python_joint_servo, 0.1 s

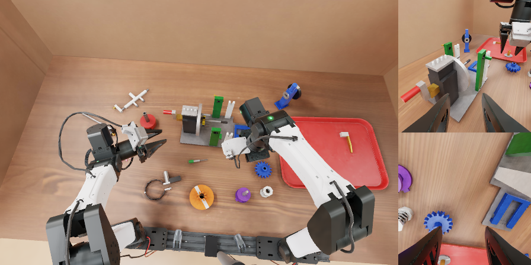R joints 26 100 82 -68 0 -82, 300 -106 129, 5 3 -100, 95 29 6, 48. L joints 20 79 32 6 76 39, 309 191 181, 51 -85 -14, -86 -51 1, 36. Camera 36 57 868, 40 1 -92, 7 -100 2
right.servo_j([0.452, 1.751, 1.425, -1.188, -0.001, -1.427])
right.gripper.move(0.048)
left.servo_j([0.341, 1.388, 0.566, 0.113, 1.333, 0.689])
left.gripper.move(0.036)

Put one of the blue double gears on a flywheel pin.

right.servo_j([0.537, 1.697, 1.288, -1.168, 0.264, -1.378])
right.gripper.move(0.047)
left.gripper.move(0.037)
